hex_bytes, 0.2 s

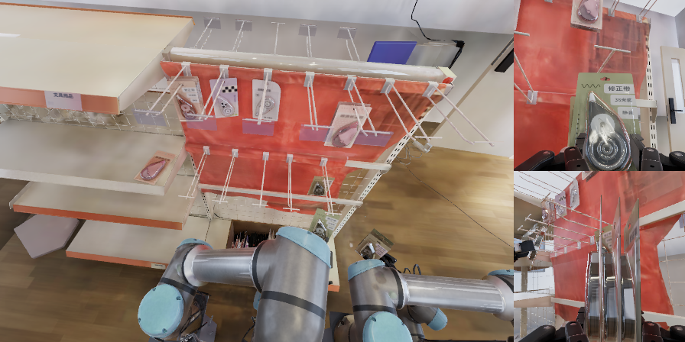R 507 920 326, -65 -15 75, 75 6 66, 49. L 267 800 344, 36 -27 89, 93 -1 -38, 50. Camera 1478, 3 77 64, 100 -3 0

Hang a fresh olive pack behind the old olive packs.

8008008008008008009AC80E8088238008008008A1
